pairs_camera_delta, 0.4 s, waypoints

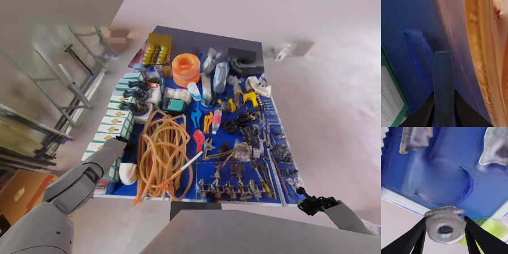R 728 509 843, 0 49 87, 88 -41 24, 50. L -461 177 1029, 1 37 93, 95 27 -12, 23. Base. Head 0 60. Camera 997, 0 -50 -87

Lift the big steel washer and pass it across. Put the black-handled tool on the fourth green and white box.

R: position x=-4 y=-23 z=-26 rotation rx=+1.7 ry=-0.7 rz=+0.5 grip=-42 | L: position x=+14 y=-18 z=-32 rotation rx=+0.2 ry=+0.8 rz=-0.2 grip=-23 | base forward=+0 left=+0 turn_left=+0.0
